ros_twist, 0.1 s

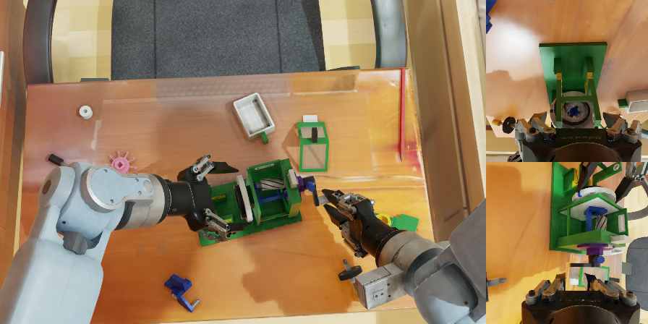R 372 -150 48, 61 39 -69, 70 14 70, 27. L 378 -16 67, 17 -69 -70, 98 19 4, 85. Camera 102 -2 1099, 31 -2 -95, -5 -100 0

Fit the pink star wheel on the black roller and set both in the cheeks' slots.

right_twist: {linear: {x: 0.003, y: 0.000, z: 0.001}, angular: {x: 0.00, y: 0.00, z: 0.00}}
right_gripper: {position: 0.028}
left_twist: {linear: {x: -0.012, y: -0.001, z: 0.000}, angular: {x: 0.00, y: 0.00, z: 0.00}}
left_gripper: {position: 0.090}
